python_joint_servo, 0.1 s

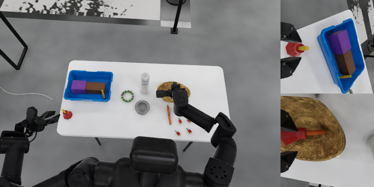R joints -57 -32 78 -87 30 51 56, 619 -166 93, 51 -10 -86, 86 16 49, 44. L joints 60 59 49 -90 44 12 -45, 338 587 142, 65 -27 -71, -40 -92 -2, 33. Camera -26 35 1298, 44 3 -90, 9 -100 1
right.servo_j([-0.997, -0.552, 1.365, -1.512, 0.521, 0.889, 0.969])
right.gripper.move(0.044)
left.servo_j([1.043, 1.025, 0.860, -1.571, 0.769, 0.213, -0.787])
left.gripper.move(0.033)

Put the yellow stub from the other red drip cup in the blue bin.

right.gripper.move(0.046)
left.servo_j([1.012, 1.047, 0.811, -1.545, 0.779, 0.200, -0.770])
left.gripper.move(0.034)
